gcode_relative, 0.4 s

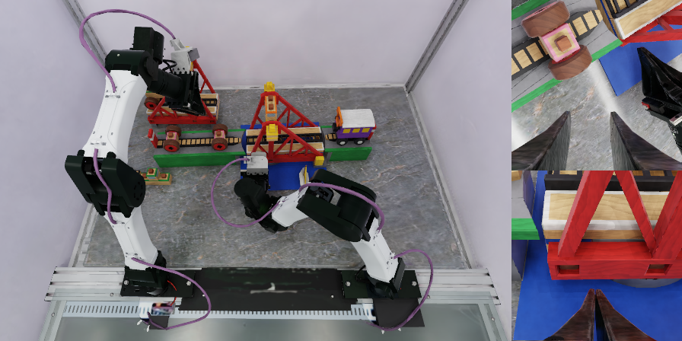R 351 32 53, 99 0 -15, 0 -100 0, 0. L 423 187 249, 37 -53 -77, -40 -83 38, 24. Camera -110 4 850, 49 3 -87, 1 -100 -3

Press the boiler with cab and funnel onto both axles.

T2 G91 G1 X-31.1 Y42.5 Z-21.8 A6.1 B1.1 C5.8 S43.7
